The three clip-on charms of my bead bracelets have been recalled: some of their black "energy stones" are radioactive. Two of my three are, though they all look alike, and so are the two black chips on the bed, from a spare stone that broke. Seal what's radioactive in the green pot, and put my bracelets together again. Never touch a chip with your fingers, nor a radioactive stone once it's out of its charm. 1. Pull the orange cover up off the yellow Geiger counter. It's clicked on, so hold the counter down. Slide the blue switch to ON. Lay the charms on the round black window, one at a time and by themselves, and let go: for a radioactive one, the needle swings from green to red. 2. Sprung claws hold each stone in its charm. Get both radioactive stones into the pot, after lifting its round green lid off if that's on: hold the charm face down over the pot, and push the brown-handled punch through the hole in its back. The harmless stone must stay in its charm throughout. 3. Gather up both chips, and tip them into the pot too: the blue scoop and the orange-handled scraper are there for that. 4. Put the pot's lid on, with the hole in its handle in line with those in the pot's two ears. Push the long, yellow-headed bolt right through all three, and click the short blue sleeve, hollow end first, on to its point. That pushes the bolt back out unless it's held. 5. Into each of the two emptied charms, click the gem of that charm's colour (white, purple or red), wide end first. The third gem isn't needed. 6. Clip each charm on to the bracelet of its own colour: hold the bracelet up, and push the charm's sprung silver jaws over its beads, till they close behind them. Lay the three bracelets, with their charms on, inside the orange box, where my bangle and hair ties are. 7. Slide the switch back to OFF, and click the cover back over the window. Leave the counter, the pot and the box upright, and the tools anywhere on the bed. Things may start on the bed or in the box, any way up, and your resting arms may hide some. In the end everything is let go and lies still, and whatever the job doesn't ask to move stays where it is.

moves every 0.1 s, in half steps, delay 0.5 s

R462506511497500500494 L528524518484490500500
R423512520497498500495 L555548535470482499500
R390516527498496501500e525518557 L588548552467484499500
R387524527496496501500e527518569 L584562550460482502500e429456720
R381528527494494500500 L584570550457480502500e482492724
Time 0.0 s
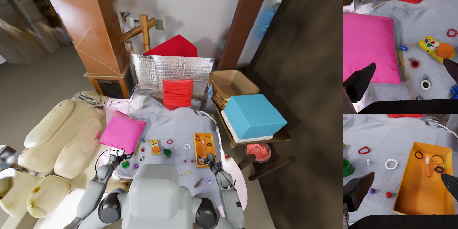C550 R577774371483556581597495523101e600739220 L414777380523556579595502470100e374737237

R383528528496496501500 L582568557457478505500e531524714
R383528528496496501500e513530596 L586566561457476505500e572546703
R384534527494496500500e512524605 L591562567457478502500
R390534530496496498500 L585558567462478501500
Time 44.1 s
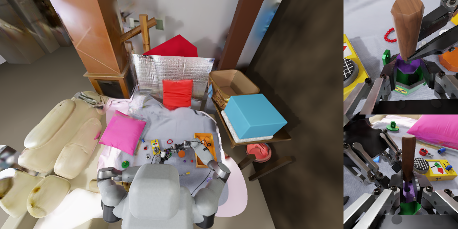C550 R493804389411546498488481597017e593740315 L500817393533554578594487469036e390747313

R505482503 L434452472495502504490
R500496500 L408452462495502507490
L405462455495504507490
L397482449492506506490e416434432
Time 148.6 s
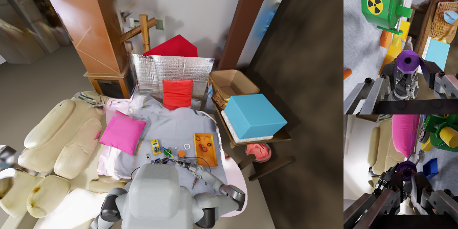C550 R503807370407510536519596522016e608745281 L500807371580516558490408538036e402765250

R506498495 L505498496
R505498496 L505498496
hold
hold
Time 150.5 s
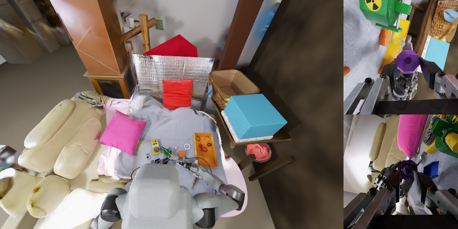C550 R508806368406507534518593532025e610743280 L501807370580515558490408538036e402765250

R608508461523494465500e538436455
R610508463523494465500
R608512461523494465500
R608512464523494465500
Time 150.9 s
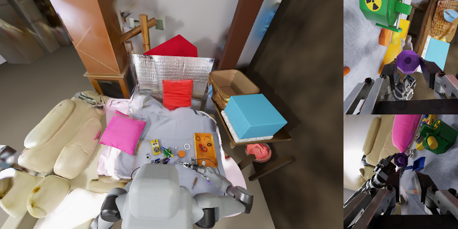C550 R526806362407519533532586541025e618733275 L501807370580515558490408538036e402765250

R607518460520494465500
R608518461520494465500
R609520458522492464500
R607522457522492464500
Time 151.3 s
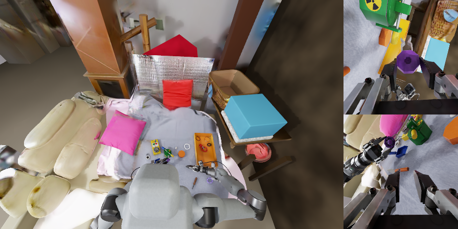C550 R547809354413536532549567556025e625719268 L501807370580515558490408538036e402765250

R607522457521494466500
R607524457520494465500
R609530458520494465500
R609528458520494465500
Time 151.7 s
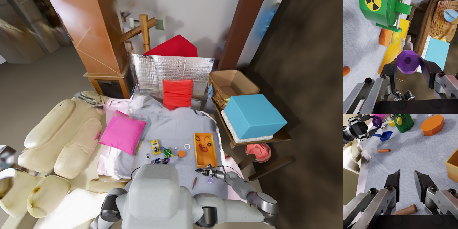C550 R569812346422552535560543568025e629705263 L501807370580515558490408538036e402765250

R591530462515496472500
R576528470512496477500
R541518484505498488500
R518506493
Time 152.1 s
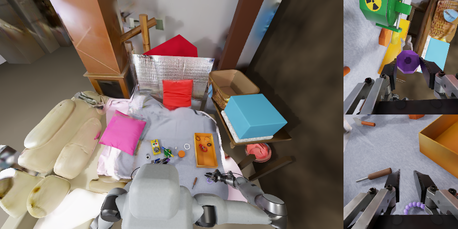C550 R590817338435564541563515576025e630695260 L501807370580515558490408538036e402765250

R504498502
R503498503
R503498503
R503498503
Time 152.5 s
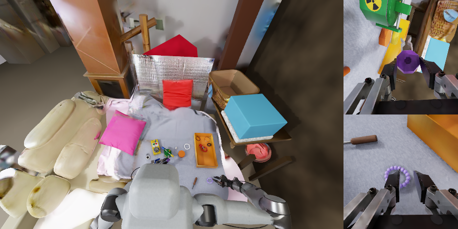C550 R604823331445570545562498579025e630692260 L501807370580515558490408538036e402765250

R503498503
R504498502
R504498502
hold
R496520508502508499500
R493540516502516499500
R481550511498510501500
R480548507 Le473492520
R492534509 Le468490524
R498522510 L505500496
R501510507502500499475 L506500498
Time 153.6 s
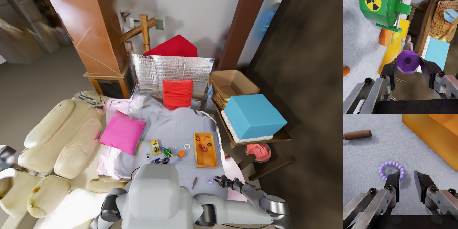C550 R605826334448570549566496575025e630694260 L501807370580515558490408538036e401765250

R501504504501500502475
R501502504500500500484
R500502503500500500490
R500502503500500500490
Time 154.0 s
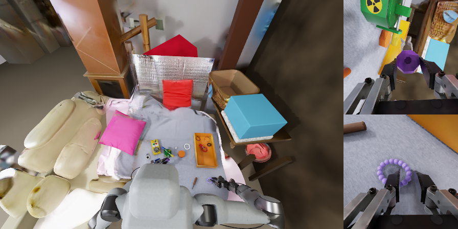C550 R601834334448570549567498574025e630701260 L501807370580516558490408538036e398764252

R500500500500500500490
R501474502
R500446500
R473434518503498500490 Le483494514
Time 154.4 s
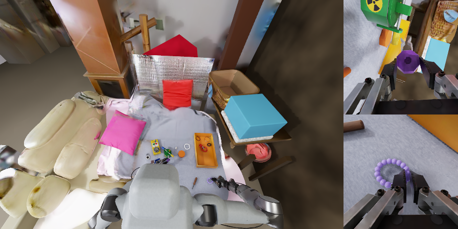C550 R602834335448570549567498575011e630701260 L501807370580516558490408538036e398764252

R436440533503494503490 Le480492517
R407446547505488506490
R406448556507488505490
R403454558507490505490
R403456558505488506490
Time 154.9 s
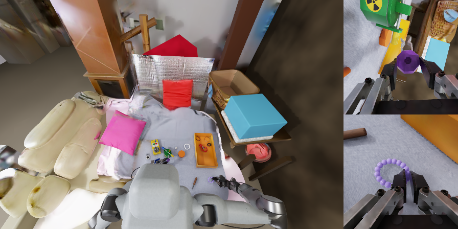C550 R602826336449571549567497574011e630696260 L501807370580515558489408538036e397764253

R400462558505488506490 Le486494512
R398464559507488505490 Le485494513
R397466558507488505490
R398466559507488505490
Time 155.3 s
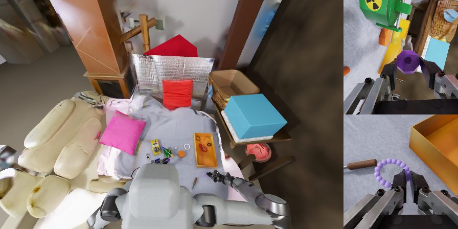C550 R584817345443568546561497579011e630693260 L501807370580515558490408538036e395763255

R400470558505488506490e488574513 L521500472518504509490
R398472559506488508490e483584517 L542502444534506516490
R401476560506490508490 L560508419540510519490
R403480558507488505490 L566508413544510521490
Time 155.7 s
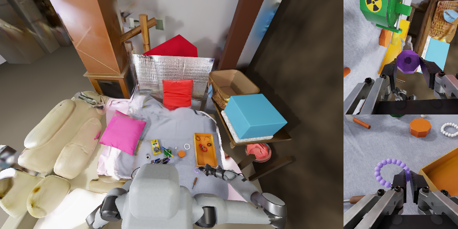C550 R565812355438565543555497584011e630700262 L501807370580515558490408538036e393762256

R404484560507488505490 L556506424540508519490
R405490561505490506490 L550508429533508517490
R422502550504492505490 L533504480518506509490
R438512539503492503490 L521500524
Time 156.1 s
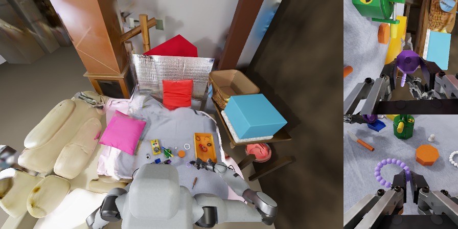C550 R545808366432562539548497588011e626714267 L507807361581511558502402517036e394762254

R470512520e476536518 L506496532
R491504508e488518502 L500498513
R503502503 L502504499
Le506502492
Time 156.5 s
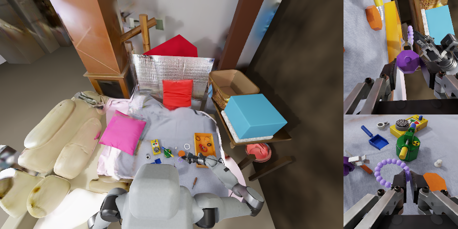C550 R526805377427558536541495591011e621728274 L517808349583508555513401494036e396763252

hold
hold
hold
hold
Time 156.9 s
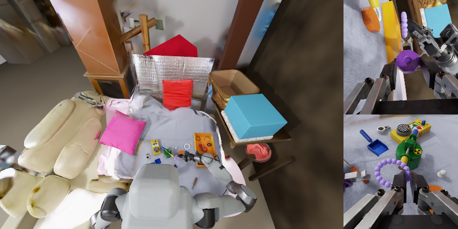C550 R522807379426557535539495592011e617734278 L518807354583507556513401493036e398765254

hold
hold
hold
L500500506500500506490
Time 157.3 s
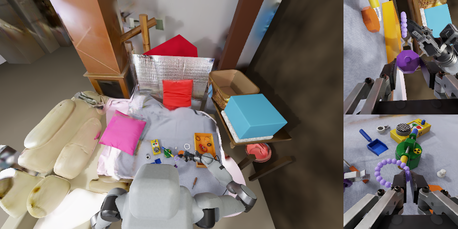C550 R522807379426558535539495592011e617734278 L518807353583507555513401493036e398765253

L502498512499500511490
L506488516499500511490
L506484516499502511490
L507486523500502506490
L507488530
L507494533
L506498532
L502496527
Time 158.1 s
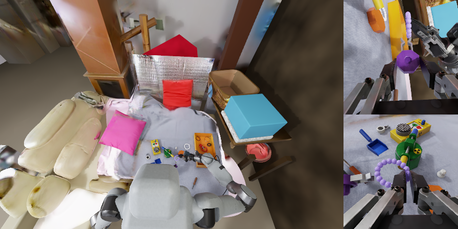C550 R522807379426558535539495592011e617734278 L519808355582516555522403496036e398765254

R497500497 L501494520
L499498508
hold
hold
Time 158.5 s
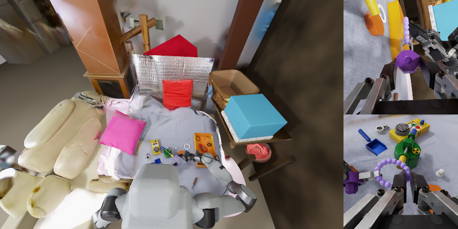C550 R522807380426558535540494592011e617734278 L520808360583516554522403496036e399766257

hold
L500498503500500500525
L500500500500500500525
L500500500500500500523
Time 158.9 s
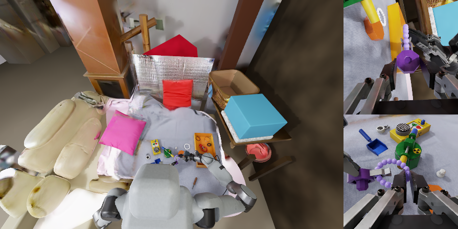C550 R522807379426558535539495592010e617734278 L520807363582516555522403495036e400766259

L500500500500500500509
hold
hold
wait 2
L477496485
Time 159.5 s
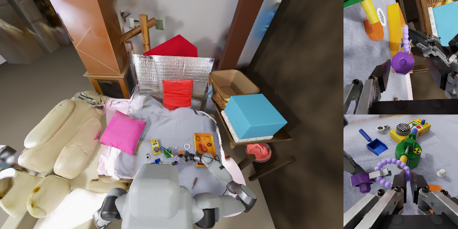C550 R522807379426558535539495592010e617734278 L520807363582516555522403495057e400766259

L454490471
R544486500500506497490 L464494476
R589472501500512497490 L489496491
R617468506500516494490 L500494500
R614470506498516494490 L500496500
R610472507498520494490 L500496500
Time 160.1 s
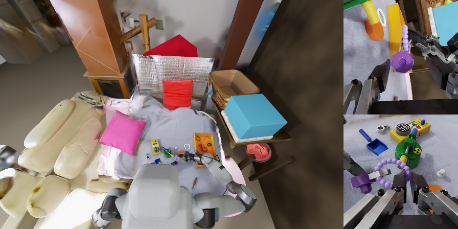C550 R522807379426558535539495592010e618732277 L516806360582516554522403495057e398765257

R613474507499524493490 L500496500
R613478507498528491490 L500496500
R613480510498530491490e517440465
R611484511497534490490e513442468
